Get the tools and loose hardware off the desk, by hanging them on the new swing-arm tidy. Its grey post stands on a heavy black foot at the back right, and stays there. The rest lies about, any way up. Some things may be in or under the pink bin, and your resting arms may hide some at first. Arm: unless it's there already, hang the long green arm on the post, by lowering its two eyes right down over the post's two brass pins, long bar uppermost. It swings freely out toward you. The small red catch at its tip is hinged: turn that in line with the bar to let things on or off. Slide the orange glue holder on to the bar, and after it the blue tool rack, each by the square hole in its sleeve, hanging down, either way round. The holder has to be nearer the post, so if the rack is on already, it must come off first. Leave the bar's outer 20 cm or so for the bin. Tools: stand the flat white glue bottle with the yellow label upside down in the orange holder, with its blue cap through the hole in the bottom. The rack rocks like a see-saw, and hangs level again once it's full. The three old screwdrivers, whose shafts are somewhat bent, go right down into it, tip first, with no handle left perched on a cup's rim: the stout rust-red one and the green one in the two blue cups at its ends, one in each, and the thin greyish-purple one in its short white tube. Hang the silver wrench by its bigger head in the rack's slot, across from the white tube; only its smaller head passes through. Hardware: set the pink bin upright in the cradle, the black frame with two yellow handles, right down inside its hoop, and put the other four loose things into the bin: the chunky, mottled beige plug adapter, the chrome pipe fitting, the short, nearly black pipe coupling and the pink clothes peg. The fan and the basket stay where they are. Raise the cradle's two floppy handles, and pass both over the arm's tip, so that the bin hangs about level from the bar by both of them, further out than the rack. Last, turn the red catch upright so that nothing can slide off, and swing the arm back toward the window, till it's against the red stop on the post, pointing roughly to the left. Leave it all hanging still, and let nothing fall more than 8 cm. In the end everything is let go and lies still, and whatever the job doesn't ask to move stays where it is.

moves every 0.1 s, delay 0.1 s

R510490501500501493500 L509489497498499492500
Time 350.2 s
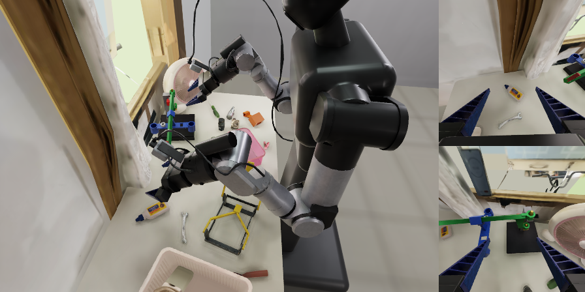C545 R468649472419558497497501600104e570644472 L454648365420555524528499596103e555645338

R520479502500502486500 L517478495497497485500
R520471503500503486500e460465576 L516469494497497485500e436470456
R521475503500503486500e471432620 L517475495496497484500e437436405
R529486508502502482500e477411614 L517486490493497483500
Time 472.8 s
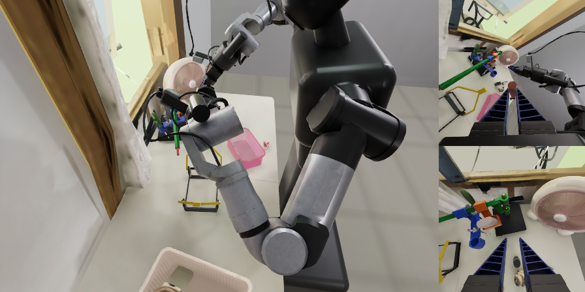C545 R479648486436577509515500599029e563575526 L485610416480534592544419540016e530616305

L502496519494507517490
L500496519494506517490
L501496519494507517490e482497517
L500499520493507516490e482498519
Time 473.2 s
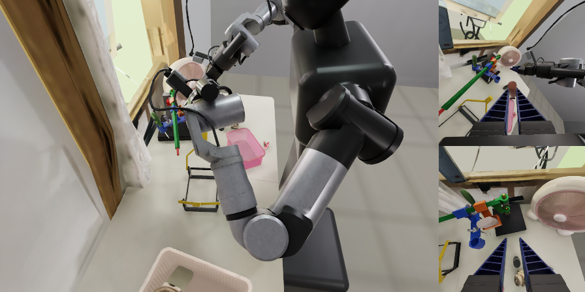C545 R479648486436577509515500599029e563575526 L486610425479539590568440542016e522614311

L498502522493505515490
L496511524494502511490
L496519526495501506490
L494521527494500504490
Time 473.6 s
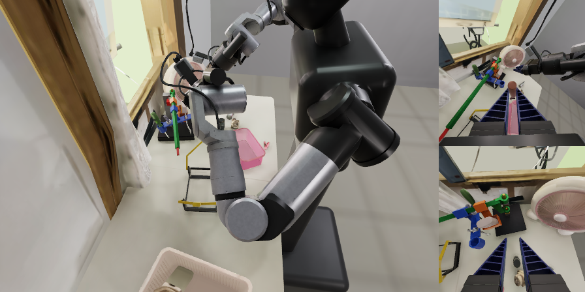C545 R479648486436577509515500599029e563575526 L484615434476544587579456544016e516614320

L491519527494499504490
L489517528494499505490
L486517528494499505490
L492508517497500503490
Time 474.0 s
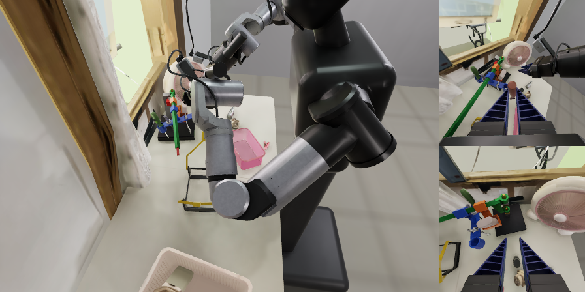C545 R479648486436577509515500599029e563575526 L479623445471550582581466549016e512615330

L492505515497500502490
L488505517496499503490
L489506518497499503490
L493503510
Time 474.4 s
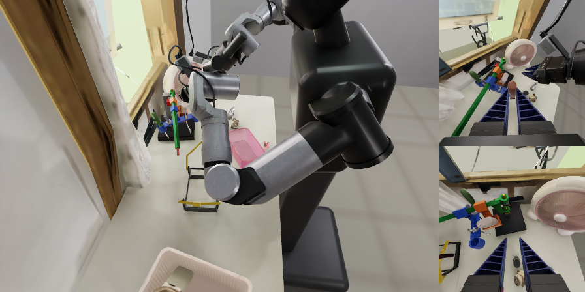C545 R479648486436577509515500599029e563575526 L476626451469552579581471551016e509614337

L494501509499500501490
L492499510498500502490
L493500510
L494500508499500502490e499501511
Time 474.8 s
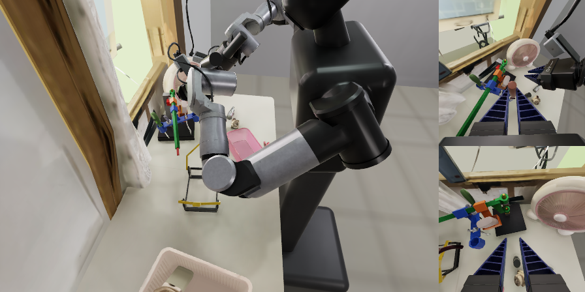C545 R479648486436577509515500599029e563575526 L474627454468554578581474552016e508613342

L495500507
L496498506500500501490
L495498505
L496499506499500501490
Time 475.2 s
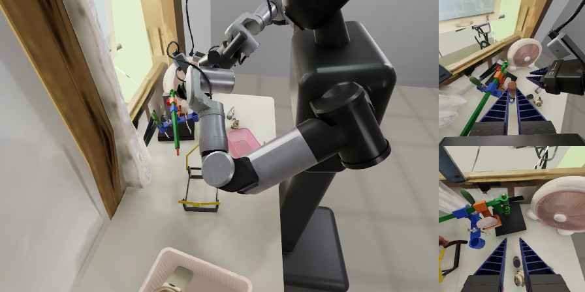C545 R479648486436577509515500599029e563575526 L472628457467555577582476553016e507613345

L496499506
L497498504
L498498502
L499498502
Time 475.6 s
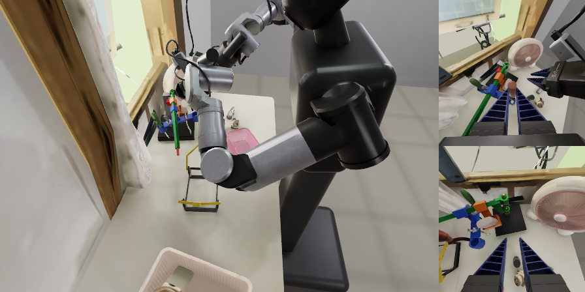C545 R479648486436577509515500599029e563575526 L471629458466556576582477553016e507612347

L500497502
L500497502
L500497502
L500497502
L500497502
L500498501
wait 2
R513506496496506496500 L502505500
R525512491492511491500 L504511499500500499490
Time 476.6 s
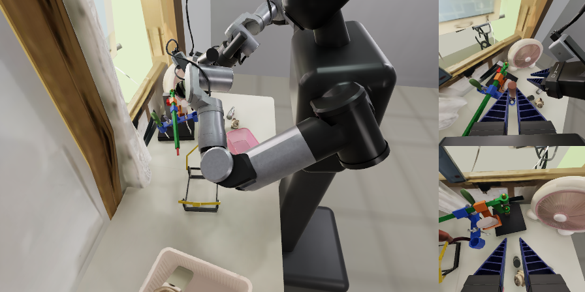C545 R481649486439578510519502598029e563576526 L470628458466555576582478553016e507613347

R528513486491512490500 L506516499
R526512486491512491500 L505515501
R526512486491511491500 L506518502
R527513488491511491500 L506522501
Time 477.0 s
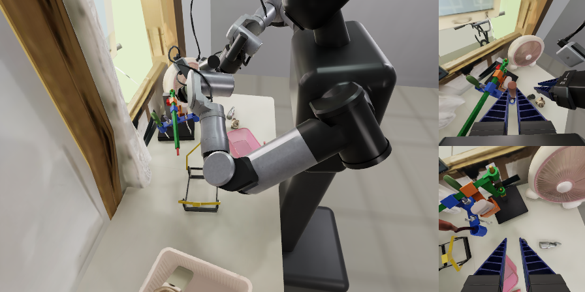C545 R493655481453588509538511592029e562577526 L472635458466555576582477553016e509616346

R526514488490512490500 L506524501
R526514488490512490500 L506525501
R524514489491512491500 L504525501
R525514488491512490500e505509501 L502526500
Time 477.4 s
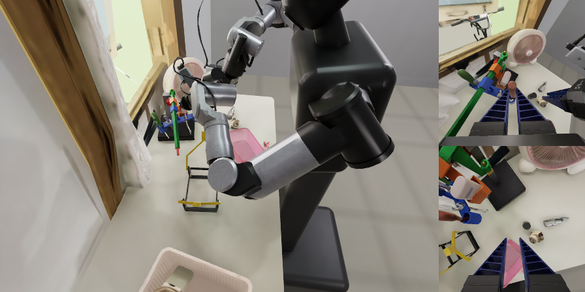C545 R505661476467594503555517582029e563579526 L474644459466555576582477553016e512620345

R526514487490512490500 L502525499
R526514489491512491500 L502526499
R528514490491512490500 L501516499
R529514488491512490500 L501506499
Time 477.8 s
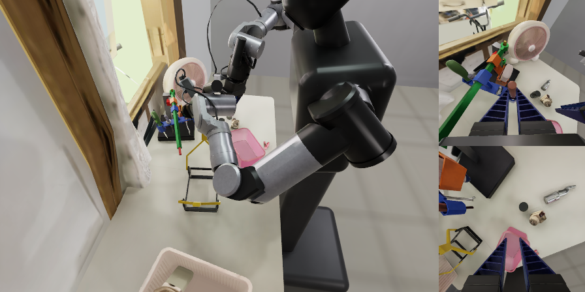C545 R515667471479598495569518570029e565581527 L475652459467555576582477553016e515624344

R528513489491513490500
R529513489491512490500
R517508495495507494500
R515507495496506495500
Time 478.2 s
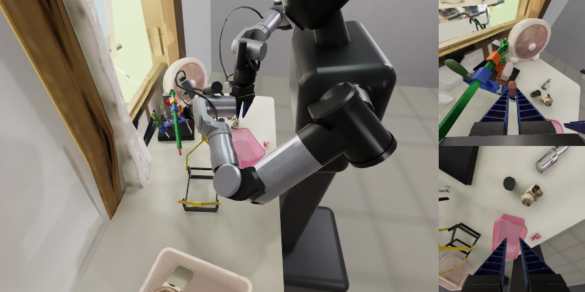C545 R527672466492598485582515555029e569581527 L475653459467556576582477553016e515624344

R517508493495508495500
R519508493495507494500
R511504496497504496500
R508503497497503497500
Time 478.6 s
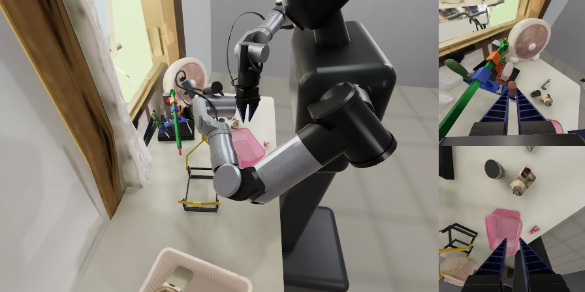C545 R533675463497598479588513547029e572580528 L475653459467556576582477553016e515624344

R509504497497504497500
R509504497498504497500e507503501
R507503497498503498500
R505502497498502498500
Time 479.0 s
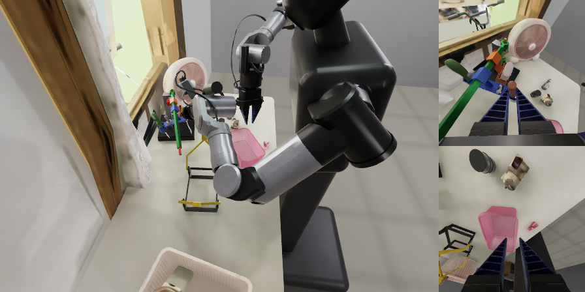C545 R536676462499597476590511542029e573580528 L475653459467556576582477553016e515624344

R505502498498502498500
R505502498498503499500
R505502498499503498500
R505502498
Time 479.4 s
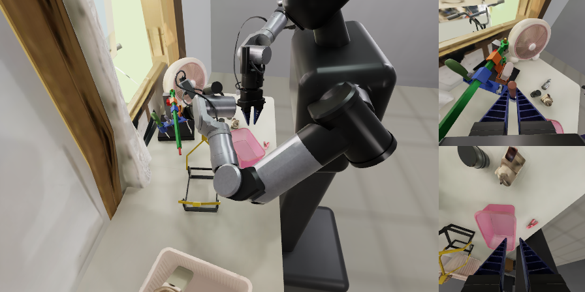C545 R538677461501596473592510538029e575580528 L475653459467556576582477553016e515624344

R502501498
hold
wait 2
L500500500500500500514
L500500500500500500511
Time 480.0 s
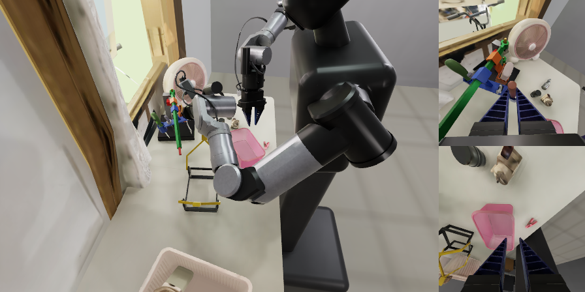C545 R539677461501596473592509538029e575581528 L475653459467556576582477553017e515624344

L500500500500500500508
hold
hold
hold
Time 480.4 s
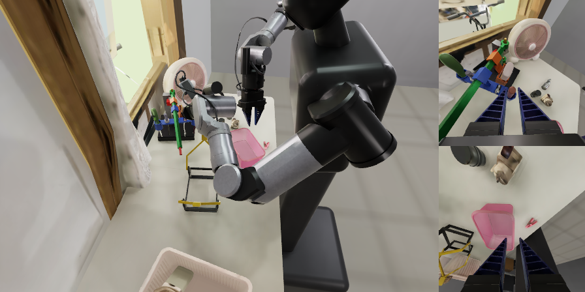C545 R539677461501596473592509538029e575582528 L475653459467556576582477553026e515624344

R500511497499500500500
R500522495
R501517497
R501514498
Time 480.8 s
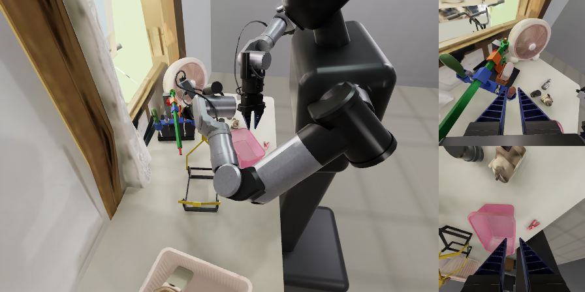C545 R539682459501596472592510538029e574587527 L475653459467556576582477553026e515624344

R500517498
R502514498
R501511498
R500511499
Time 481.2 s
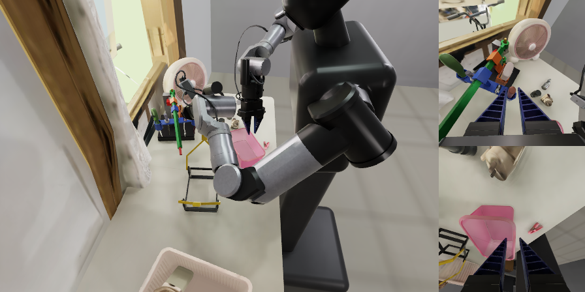C545 R539688457501596472592510538029e574592526 L475653459467556576582477553026e515624344

R501510499
R501506500
R500505500
R500506500
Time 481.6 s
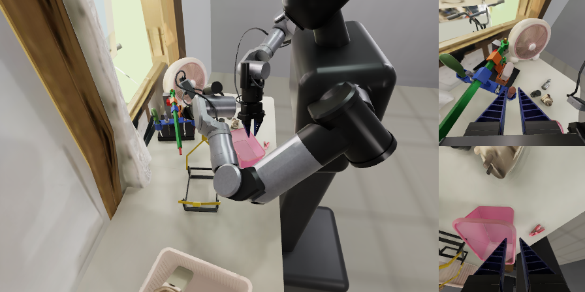C545 R539690457501596472592510538029e574595526 L475653459467556576582477553026e515624344

R500507500
R500507500
R500507500
R501504500
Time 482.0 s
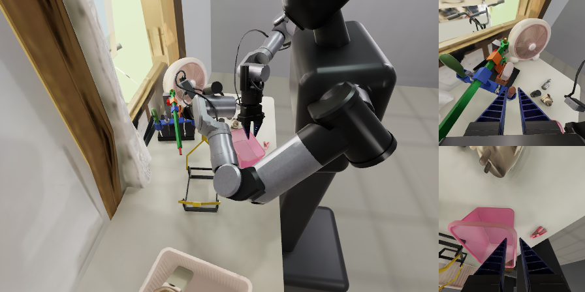C545 R539693456501596472592510538029e574597525 L475653459467556576582477553026e515624344

R501502501500500500470
R500501501500500500470
R500501501500500500484
R500501502
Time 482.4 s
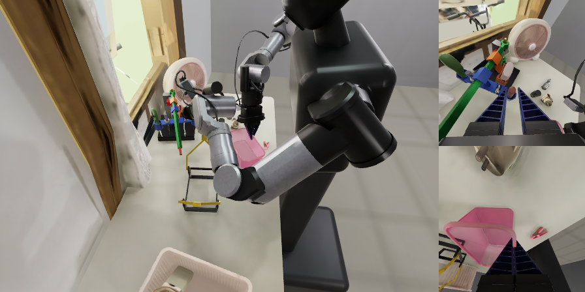C545 R539693456501596472592510538003e574597525 L475653459467556576582477553026e515624344

R500501502
R500501502
R500501502
R500501502
R500500502
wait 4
R500486501 L505493489
R500472501 L510485479
R492466495499500501497 L509481474499499500500
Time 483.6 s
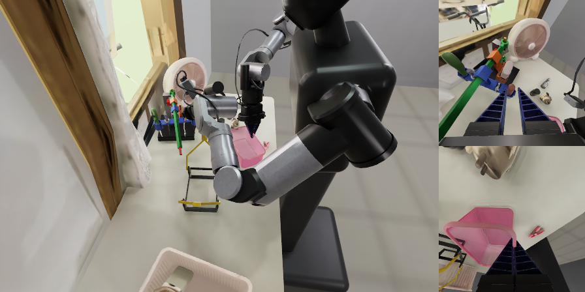C545 R540688457502596472592509537003e573594526 L477650454467556576581477553026e516623341

R487468492499501501497 L508481474
R481470490498502501497 L501484471498497499500
R479472488498503501497 L496488468496494497500
R479472488498504501497 L494490468496494497500
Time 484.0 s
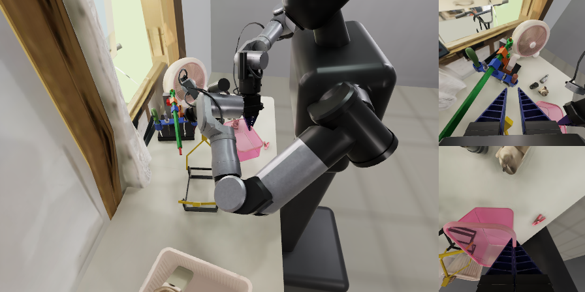C545 R535678455501596471594509534003e571589527 L478645444465559573579476557026e515621333

R481471485498503501497 L493490469496494498500
R482470485498502501497 L492491468496494497500e502495486
R484470483498502501497 L493492468496494497500e502495487
R486470483498503500497e485505495 L492494466496493497500
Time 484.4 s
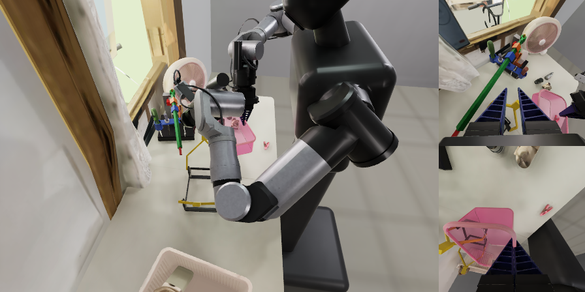C545 R527666450500595469595509529003e565588526 L475642430462565566572476565026e515618327

R488470481498502500497e484506495 L493495467496494497500
R489470480498503501497 L493496466495494497500
R490470479498503501497 L493497466495493497500
R493471477498503500497 L492498467496493497500
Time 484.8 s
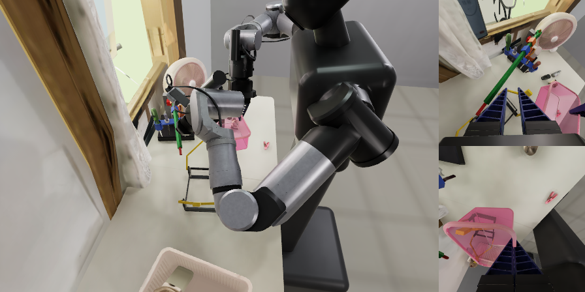C545 R522653442499594467597509522003e557589523 L472640415460572556564478574026e516613319

R494472475498503500497 L493499466496493497500
R492475474498503500497 L493499466495493497500
R488478474498503500497 L493500466495494497500e505495489
R485484473499503500497 L492500466496494496500e506496489
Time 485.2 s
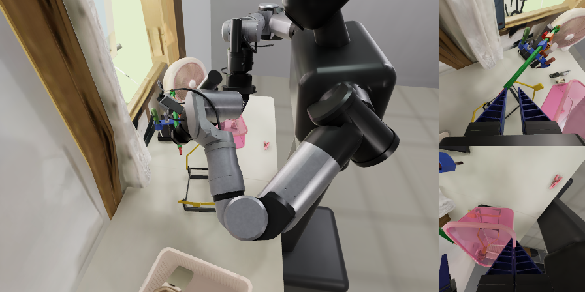C545 R519643432498594465598508516003e546590518 L470640401459578548556480581026e517610313

R483488471500504500497 L492501466496493496500
R483495470500504500497 L492502465495493497500
R483501470500504499497e471513471 L493503465495493497500
R486510472501504499497e476516471 L492502465495493496500
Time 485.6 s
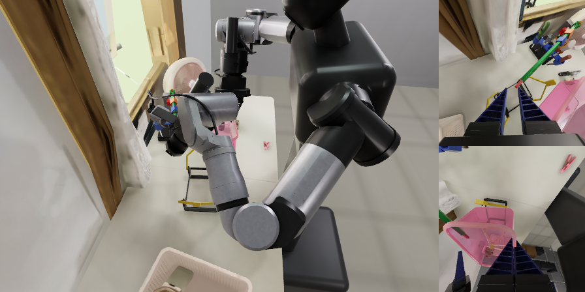C545 R512641420497594465599507509003e535593508 L467641387459583538547483587026e520607308

R487516473501503500497 L492502466495493496500
R490521476502503500497 L492503465496493497500
R491524478502503500497 L493503465496493497500
R492527480502502500497 L493503465495493496500e505484487
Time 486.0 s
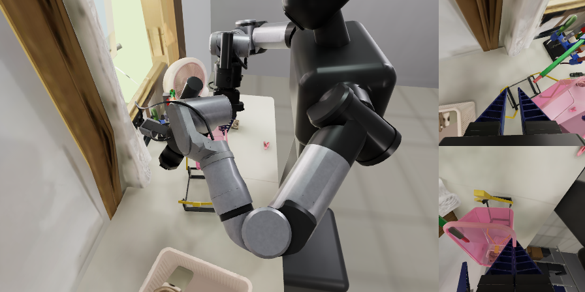C545 R507648412495594468600507504003e528598499 L465642375460587530539486591026e522603304

R493528483502502500497 L493503465495493496500e504482488
R494529484502502501497 L492502465495493497500
R494530485502503501497 L492502466495493497500
R496531487502502501497 L493502465495493496500
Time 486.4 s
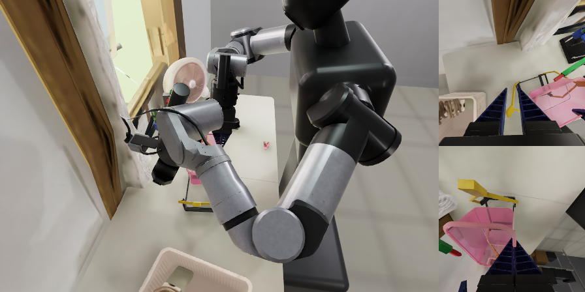C545 R502662404492596471600508500003e526605491 L461643359463591519528491596026e524597299

R496532488502502501497e504522484 L493502465496493496500
R499519492e504516490 L495500479498496498500e503486493
R500516494 L496500482497496498500e502485494
R496518493500501501497 L496500479497496498500
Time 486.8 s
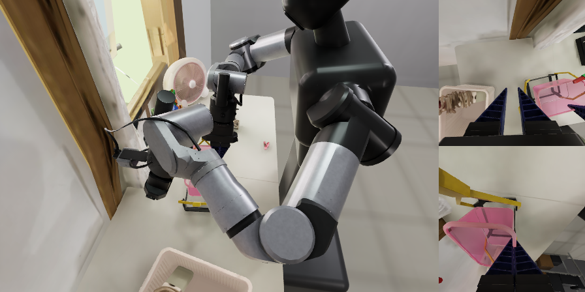C545 R501672401490596473600509498003e526611486 L460644349466593512521495598026e525594297

R498520493501501500497 L496500479497496498500
R500511495 L497500487498497499500
R500503497 L497499489499497499500
R500499497 L497499488498497499500
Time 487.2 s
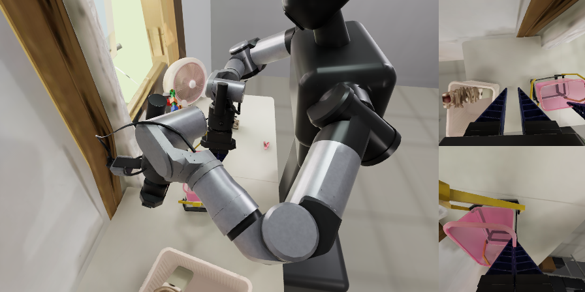C545 R500677400490596475600509496003e527613484 L459644343468594508516497599026e526591296

R501499497 L497499488e501488497
R501499498 L497499490499499500500e501488496
R501498498 L497499491499498500500
R500498497 L498499494499498499500
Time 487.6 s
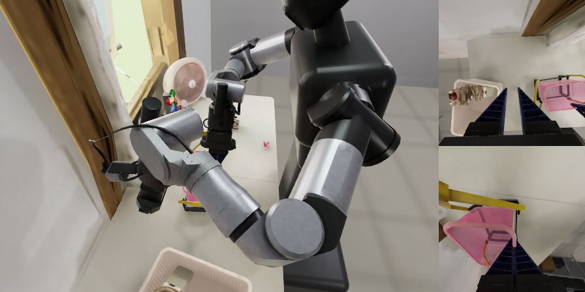C545 R500677400490596475600509496003e527613484 L458644339468595506514498599026e526588295

R500498497 L498499493
R501499498 L498499493499499500500
R501498498 L498499494
R500498497 L499500496e500493499
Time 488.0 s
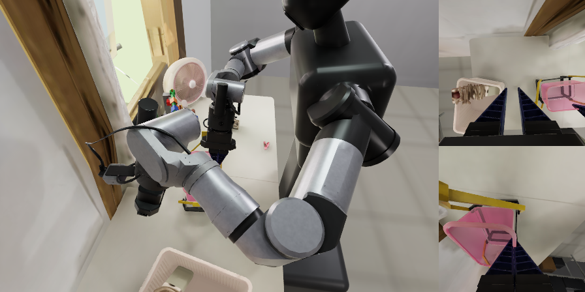C545 R500677400490596475600509496003e527613484 L457644337469595504513500599026e526587295

R500498497 L499500498e500493499
R501499498
R501498498 L499498499
R500498498 L499499499
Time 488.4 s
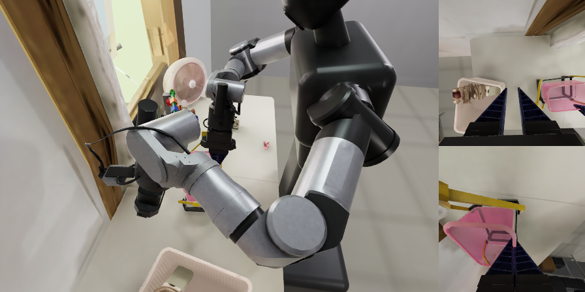C545 R500677400490596475600509496003e527613484 L457644336469595504513500599026e526586294

R500498497
R500499497
R500499498
R501498498
R501498498
R501498497
R500498498
R500498498
R500508497499500499497
R499517497497499498497
R500521498
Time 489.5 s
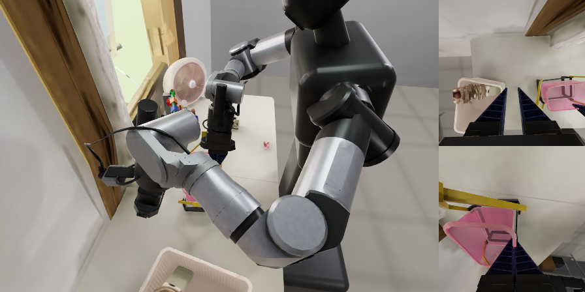C545 R500681399492596473600508497003e527614484 L457644336469595504512500599026e526586294

R501518499
R501512498
R501510497
R501509497
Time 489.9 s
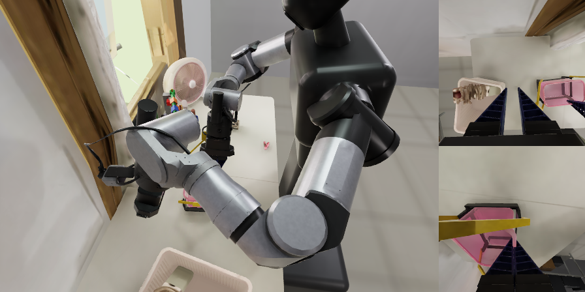C545 R500686400492596473600507497003e529617484 L457644336469595504512500599026e526586294

R501508498
R501506498
R500503497
R501503497
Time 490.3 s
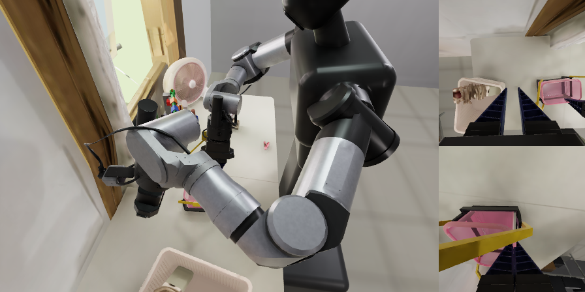C545 R500690400492596473600507497003e530618484 L457644336469595504512500599026e526586294

R500504497
R501505498
R501505498e504507497
R501502497500500500516e503506497
